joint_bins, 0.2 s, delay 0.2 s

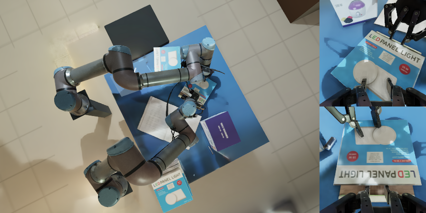R joints 100 -50 91 -150 -83 162, 708 -14 26, 29 17 -94, 50 -87 -1, 34. L joints 74 -24 33 -94 -118 -79, 825 78 49, -19 -43 -88, -91 42 -1, 45. Camera 434 -78 1420, 4 8 -100, 89 -45 0

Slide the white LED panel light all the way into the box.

128 128 127 128 128 128 99 128 128 128 128 128 128 130
